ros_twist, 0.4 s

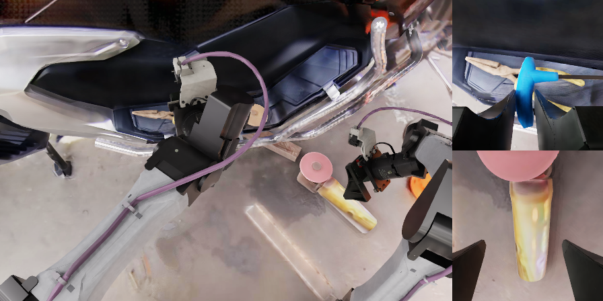R 314 -400 120, 28 46 -84, 54 -80 -26, 86. L 426 18 381, 90 25 -34, 22 -97 -12, 20. Camera 54 -12 899, 47 -7 -88, -14 -99 0

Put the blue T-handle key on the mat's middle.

right_twist: {linear: {x: 0.000, y: 0.000, z: 0.000}, angular: {x: 0.00, y: 0.00, z: 0.00}}
right_gripper: {position: 0.087}
left_twist: {linear: {x: -0.002, y: 0.000, z: -0.034}, angular: {x: 0.00, y: 0.00, z: 0.00}}
left_gripper: {position: 0.000}
